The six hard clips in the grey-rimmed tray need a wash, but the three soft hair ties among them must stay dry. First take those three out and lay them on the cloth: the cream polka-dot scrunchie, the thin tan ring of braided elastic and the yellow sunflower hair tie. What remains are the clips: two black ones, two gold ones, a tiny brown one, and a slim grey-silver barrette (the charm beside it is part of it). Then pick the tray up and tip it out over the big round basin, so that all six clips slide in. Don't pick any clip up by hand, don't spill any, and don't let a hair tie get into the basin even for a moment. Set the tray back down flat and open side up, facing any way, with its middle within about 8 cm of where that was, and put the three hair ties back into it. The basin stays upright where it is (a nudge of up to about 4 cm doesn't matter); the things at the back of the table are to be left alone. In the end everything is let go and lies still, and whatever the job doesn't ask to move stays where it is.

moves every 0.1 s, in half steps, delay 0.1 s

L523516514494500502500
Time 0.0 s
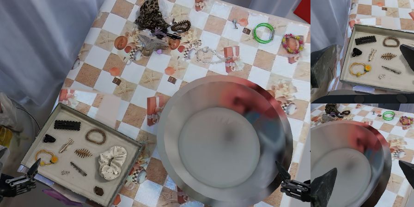C571 R580709291477557579596502526089e597645143 L421714296524561575596498471088e420671152

L546534529486502505500
L581544542477506508500e301448579
L596552547469508512500e180370674
L616582521451512518500e173352787
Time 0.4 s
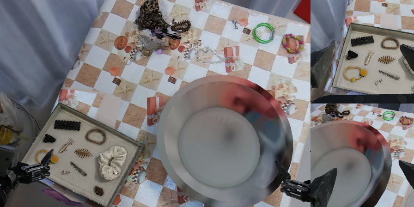C571 R580709291477557579596502526089e597645143 L431719305522568570596498472088e401669167

L627604505438512525500e240380879
L620618471428512533500e332416908
L590626443423512548500e420444897
L552620414428510554500e473454841
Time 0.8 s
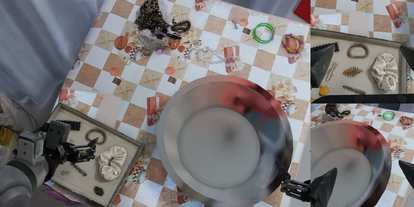C571 R580709291477557579596502526089e597645143 L461727309531580552593486466088e373662206

L528612396432510559500e510476790
L502592398446510556500e521476727
L495564412463510547500e525480669
L490532453482508529500e517482595
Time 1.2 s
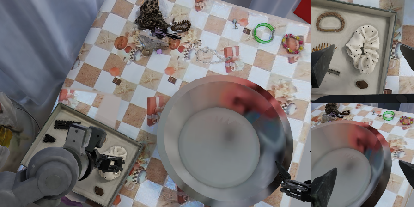C571 R580709291477557579596502526089e597645143 L468741294512596524594497466088e372663237

L497506492497506508500
L496500504
hold
hold
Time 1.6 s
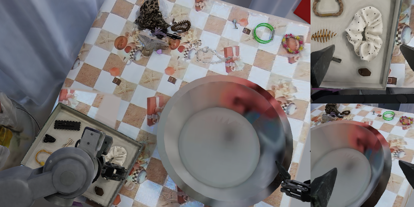C571 R580709291477557579596502526089e597645143 L468742293509597523593500464088e374662246

hold
L496528506500494500500
L495556512500490500500
L497566508498494500500
L499560510e508498521
L501548508e506490530
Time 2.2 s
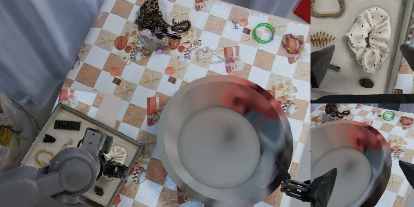C571 R580709291477557579596502526089e597645143 L467752295509597523595500467088e376664246

L499536510
L502524506
L502518506
L502510502500500500460e502484524
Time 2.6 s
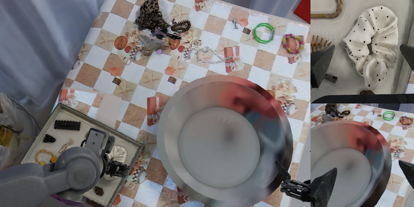C571 R580709291477557579596502526089e597645143 L468758297508597523595500467088e377663250

L500504498500500500460e498476526
L498498502500500500460
L500498502500500500460
L502500500500500500460
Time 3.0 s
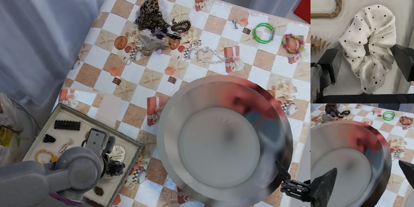C571 R580709291477557579596502526089e597645143 L467759297508597523595500467063e377661253

L502500500500500500460e499482518
L502482500e496474520
L500464502
L502442504
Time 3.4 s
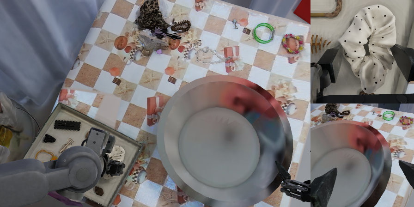C571 R580709291477557579596502526089e597645143 L467756297507597523595500468063e376658256

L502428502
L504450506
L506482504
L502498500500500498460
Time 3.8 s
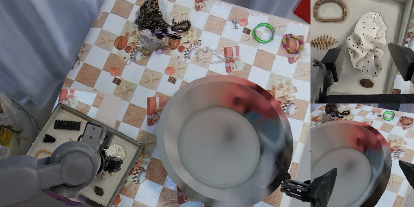C571 R580709291477557579596502526089e597645143 L467747297508597523595500468039e375654256

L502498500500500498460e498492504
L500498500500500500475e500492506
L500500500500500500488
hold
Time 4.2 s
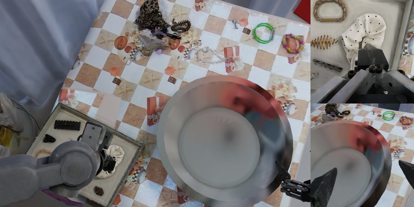C571 R580709291477557579596502526089e597645143 L467747297508597523595500468000e375654256

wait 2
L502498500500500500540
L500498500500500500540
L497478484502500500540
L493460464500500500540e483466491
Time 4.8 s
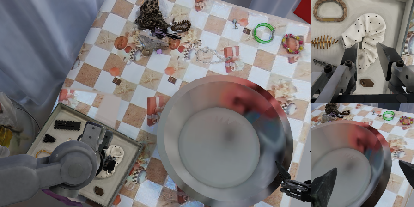C571 R580709291477557579596502526089e597645143 L467746296508597523595500468039e374652256

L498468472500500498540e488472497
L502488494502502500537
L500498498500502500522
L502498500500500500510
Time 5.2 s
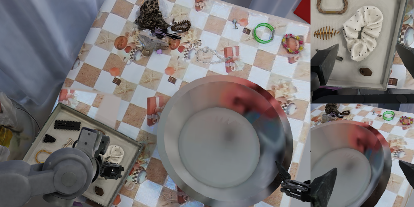C571 R580709291477557579596502526089e597645143 L466742293508597523595500468086e373649255

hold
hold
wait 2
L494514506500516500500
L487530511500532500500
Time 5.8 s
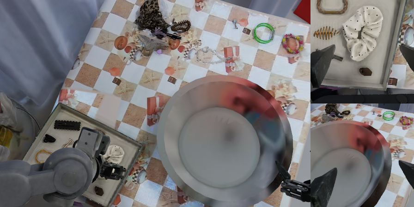C571 R580709291477557579596502526089e597645143 L468743293510597523593499462087e372649255

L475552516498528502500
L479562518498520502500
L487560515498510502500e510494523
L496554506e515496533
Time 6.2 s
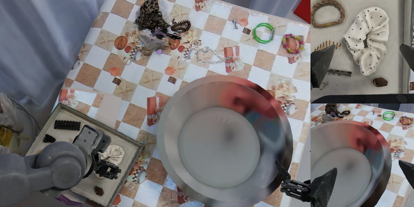C571 R580709291477557579596502526089e597645143 L465753296514597521586499448087e372648255

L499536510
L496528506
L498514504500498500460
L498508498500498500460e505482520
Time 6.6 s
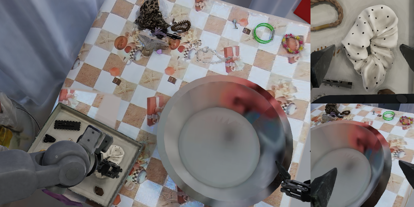C571 R580709291477557579596502526089e597645143 L465758298513597521586500448079e374648259

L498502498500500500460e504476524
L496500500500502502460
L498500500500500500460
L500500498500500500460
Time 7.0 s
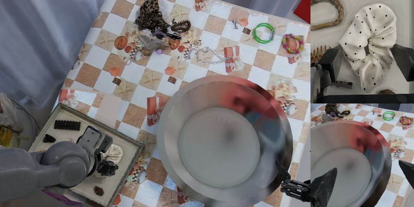C571 R580709291477557579596502526089e597645143 L465759298513597521586500449063e374645262

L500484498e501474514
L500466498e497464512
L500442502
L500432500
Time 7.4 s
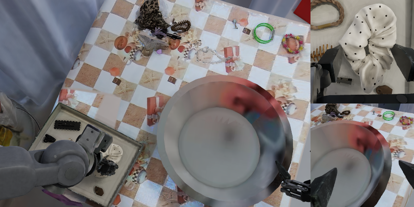C571 R580709291477557579596502526089e597645143 L464753297513597521586500449063e374641263

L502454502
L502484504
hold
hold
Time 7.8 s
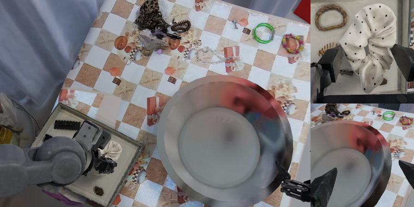C571 R580709291477557579596502526089e597645143 L465747298513597521586500449063e374638264

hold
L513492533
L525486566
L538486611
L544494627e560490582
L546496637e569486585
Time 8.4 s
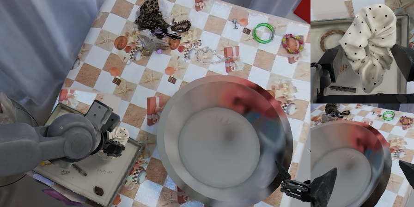C571 R580709291477557579596502526089e597645143 L473745315514597520585499448063e381638273

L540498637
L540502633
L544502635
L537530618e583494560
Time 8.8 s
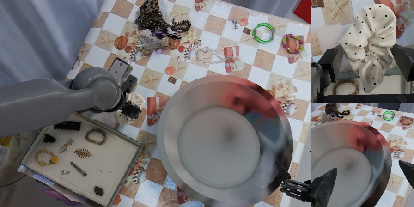C571 R580709291477557579596502526089e597645143 L484746340514597520585499447063e396638288

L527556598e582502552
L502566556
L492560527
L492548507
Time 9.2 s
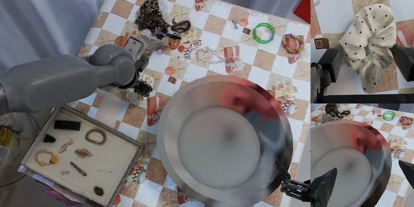C571 R580709291477557579596502526089e597645143 L488756353513597522586500448063e408638296

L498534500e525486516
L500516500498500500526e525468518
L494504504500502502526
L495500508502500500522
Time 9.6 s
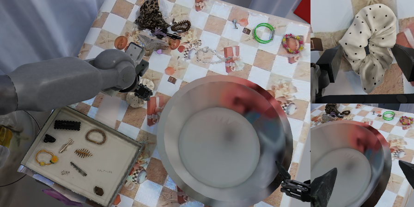C571 R580709291477557579596502526089e597645143 L488761353513597520586499448073e412637298

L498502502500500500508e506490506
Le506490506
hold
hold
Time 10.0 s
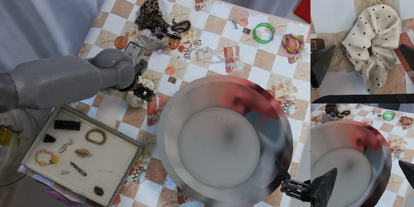C571 R580709291477557579596502526089e597645143 L487761353513597520585500448088e412635298

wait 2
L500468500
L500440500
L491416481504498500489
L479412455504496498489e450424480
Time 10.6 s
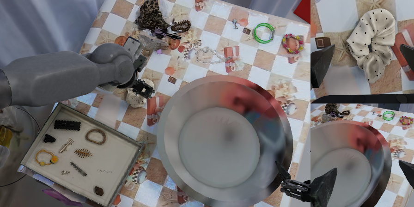C571 R580709291477557579596502526089e597645143 L486751353512597522586500450085e407630296

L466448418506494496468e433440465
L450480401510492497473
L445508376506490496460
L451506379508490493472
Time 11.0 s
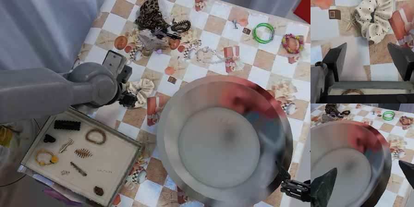C571 R580709291477557579596502526089e597645143 L476744337513595530590501457048e393623287

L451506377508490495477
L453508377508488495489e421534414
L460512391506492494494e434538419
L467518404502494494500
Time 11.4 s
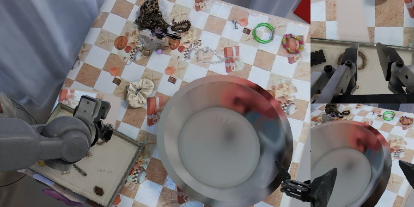C571 R580709291477557579596502526089e597645143 L466745318513592538593501464025e380626275

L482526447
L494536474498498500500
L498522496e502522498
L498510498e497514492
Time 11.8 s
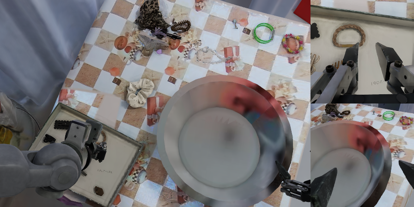C571 R580709291477557579596502526089e597645143 L462750309514591538594500466024e375630268

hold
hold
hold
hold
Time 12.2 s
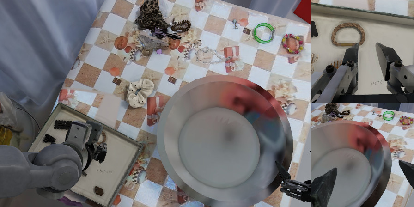C571 R580709291477557579596502526089e597645143 L462750309514591538594500467024e376632269

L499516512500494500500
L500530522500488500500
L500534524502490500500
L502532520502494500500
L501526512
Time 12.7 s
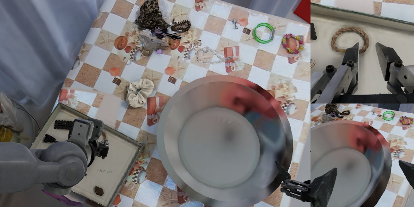C571 R580709291477557579596502526089e597645143 L462757313511591540596500473024e378635271

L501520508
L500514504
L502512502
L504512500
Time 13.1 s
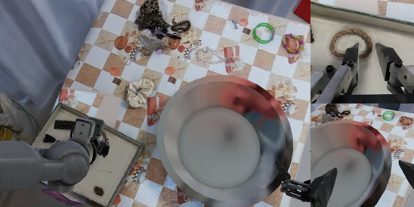C571 R580709291477557579596502526089e597645143 L462760315511591540596500473024e380638272

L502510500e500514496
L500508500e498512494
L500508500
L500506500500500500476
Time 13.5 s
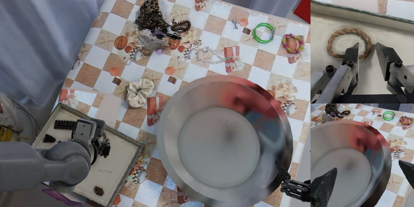C571 R580709291477557579596502526089e597645143 L462761315511591540596500473024e380639272

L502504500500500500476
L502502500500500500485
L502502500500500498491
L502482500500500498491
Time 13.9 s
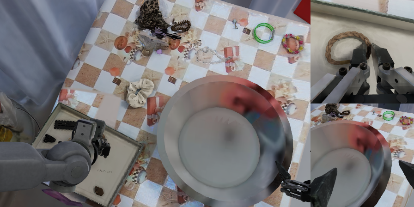C571 R580709291477557579596502526089e597645143 L463762315511591540596500473010e380639272

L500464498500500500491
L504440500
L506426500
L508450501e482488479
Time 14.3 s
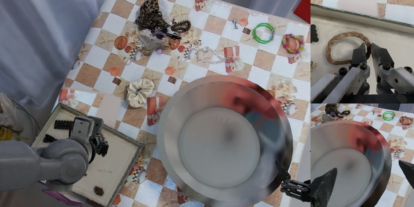C571 R580709291477557579596502526089e597645143 L462752314511591539596500473010e378636270

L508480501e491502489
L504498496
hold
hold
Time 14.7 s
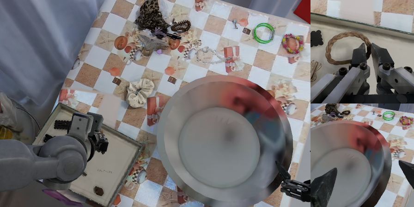C571 R580709291477557579596502526089e597645143 L463750315511591540596500473010e376634269

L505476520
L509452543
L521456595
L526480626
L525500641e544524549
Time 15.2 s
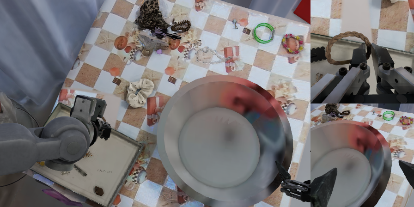C571 R580709291477557579596502526089e597645143 L467744329512591539596499472010e380633274

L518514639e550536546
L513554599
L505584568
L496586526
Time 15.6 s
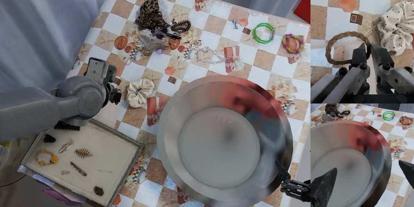C571 R580709291477557579596502526089e597645143 L471750349512591540596499472009e388638282

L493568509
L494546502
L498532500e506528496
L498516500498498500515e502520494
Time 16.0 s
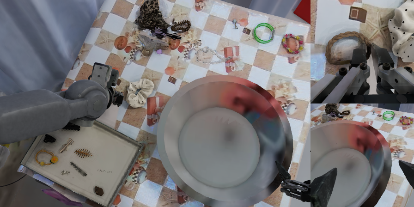C571 R580709291477557579596502526089e597645143 L471762351511591540596500473009e393644284

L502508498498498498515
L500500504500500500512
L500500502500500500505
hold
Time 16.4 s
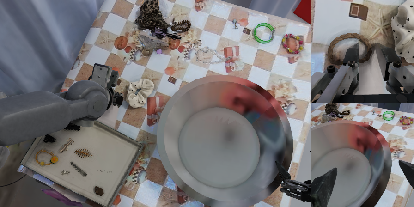C571 R580709291477557579596502526089e597645143 L470763351511591539596500474023e393646283

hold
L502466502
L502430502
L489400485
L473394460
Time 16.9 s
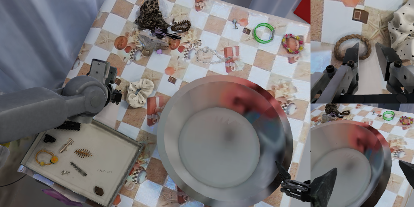C571 R580709291477557579596502526089e597645143 L469752350511591539597500474023e387642279

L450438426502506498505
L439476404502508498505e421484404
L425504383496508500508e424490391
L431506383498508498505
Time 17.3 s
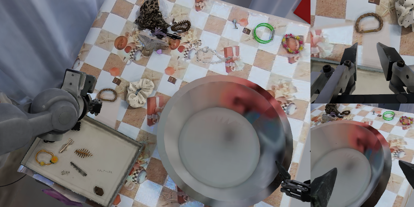C571 R580709291477557579596502526089e597645143 L454744333512591540596500471029e373634262

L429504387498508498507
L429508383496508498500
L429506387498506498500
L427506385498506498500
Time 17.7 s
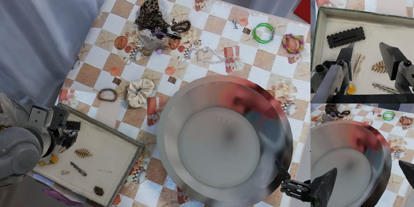C571 R580709291477557579596502526089e597645143 L438744312514591540594500466035e363628238

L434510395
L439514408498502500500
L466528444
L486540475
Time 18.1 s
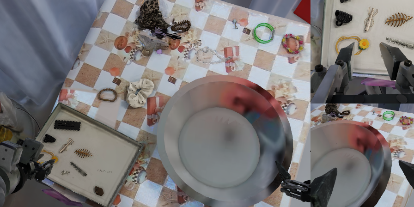C571 R580709291477557579596502526089e597645143 L426747295515591539593500463036e360622220

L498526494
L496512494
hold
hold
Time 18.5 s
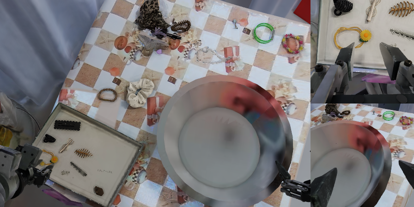C571 R580709291477557579596502526089e597645143 L425750294515591538593500463036e360622221

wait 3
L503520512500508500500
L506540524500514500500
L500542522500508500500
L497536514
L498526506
